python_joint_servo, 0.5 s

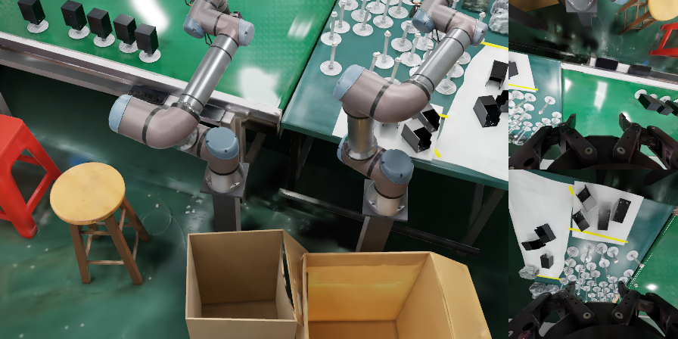R joints 61 -105 100 -110 -77 -25, 514 -367 432, 48 -1 -87, 0 100 -1, 88. L joints 73 -126 111 -102 -81 -14, 374 370 430, 48 1 -88, 0 100 1, 88. Camera -1241 -22 1756, 59 10 -80, 17 -99 0
right.servo_j([1.071, -1.835, 1.742, -1.921, -1.347, -0.435])
right.gripper.move(0.088)
left.servo_j([1.266, -2.196, 1.938, -1.776, -1.418, -0.252])
left.gripper.move(0.088)

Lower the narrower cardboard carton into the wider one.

right.servo_j([1.117, -1.774, 1.709, -1.963, -1.366, -0.392])
